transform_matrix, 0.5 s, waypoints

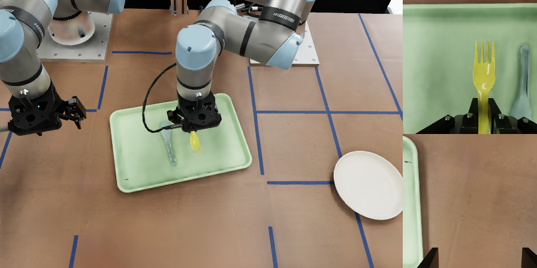R 460 -288 130, 0 0 -100, 22 -98 0, 87. L 418 38 74, 0 0 -100, 21 -98 0, 13. Camera 857 17 801, -50 6 -87, 2 100 5
right matrix: 0.976 0.216 0.002 0.460 0.216 -0.976 0.000 -0.288 0.002 0.001 -1.000 0.130; gripper: 0.087
left matrix: 0.977 0.213 0.002 0.418 0.213 -0.977 -0.001 0.038 0.002 0.002 -1.000 0.074; gripper: 0.013

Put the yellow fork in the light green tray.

right matrix: 0.976 0.216 0.002 0.460 0.216 -0.976 -0.001 -0.288 0.002 0.001 -1.000 0.130
left matrix: 0.977 0.213 0.001 0.417 0.213 -0.977 -0.003 0.038 0.001 0.003 -1.000 0.056; gripper: 0.000
